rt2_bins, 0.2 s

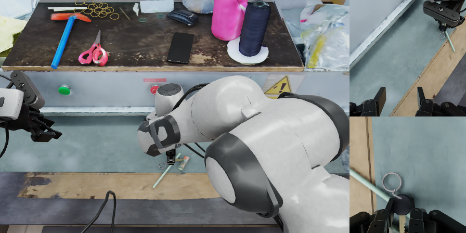R 473 23 20, -11 0 -99, 99 1 -11, 24. L 429 357 291, 28 -36 -89, -79 -62 0, 49. Camera -2 7 933, 59 0 -80, 0 -100 0

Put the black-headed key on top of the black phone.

0 128 128 137 128 128 128 255 128 128 128 128 128 128 115
